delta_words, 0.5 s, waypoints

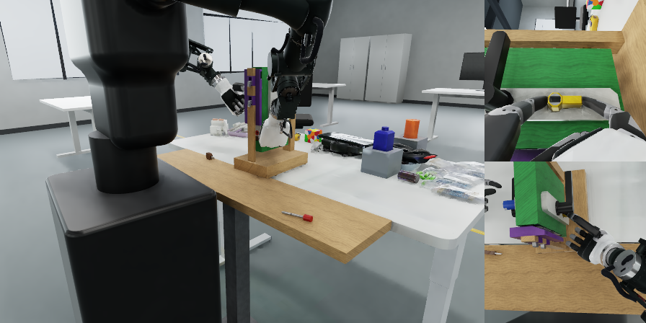R 108 199 991, 1 2 100, 1 100 -2, 37, tips -3 107 205, -4 164 212, -13 120 143, -34 125 145, -52 130 146. L 45 124 1139, 70 0 -71, 35 87 35, 34, tips 11 108 207, 12 162 212, 20 120 144, 41 126 145, 59 131 145. Camera 348, 0 30 95, 100 1 0

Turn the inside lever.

R near 2 tipaway 0 open 14t500497500i500503501 L right 0 open 5t500501500i500500500m500500500
